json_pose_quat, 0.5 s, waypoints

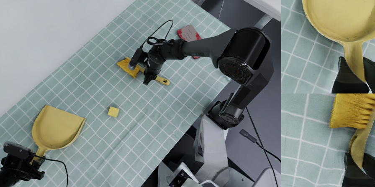R 318 -241 16, 8 2 -100, 31 -95 0, 22. L 383 297 53, 15 -34 -93, -91 -41 0, 29. Camera 145 5 751, 19 -20 -96, -72 -69 0
{"right": {"position": [0.318, -0.241, 0.016], "rotation": [0.006, -0.987, -0.155, -0.043], "gripper": 0.022}, "left": {"position": [0.383, 0.297, 0.053], "rotation": [0.103, 0.825, -0.533, 0.157], "gripper": 0.029}}

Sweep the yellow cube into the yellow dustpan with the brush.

{"right": {"position": [0.295, -0.204, 0.044], "rotation": [-0.045, -0.984, -0.169, -0.032], "gripper": 0.000}, "left": {"position": [0.336, 0.264, 0.070], "rotation": [0.106, 0.797, -0.576, 0.148], "gripper": 0.000}}
